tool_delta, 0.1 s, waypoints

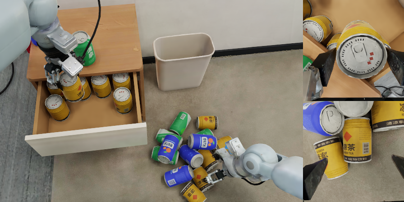R 243 1073 287, -28 96 8, 86 22 46, 92. L -257 698 482, 0 100 0, -60 0 -80, 66. Camera 1193, 0 86 51, 100 0 0

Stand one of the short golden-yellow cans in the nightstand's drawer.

R498500502500500500499 L500500500500500500459
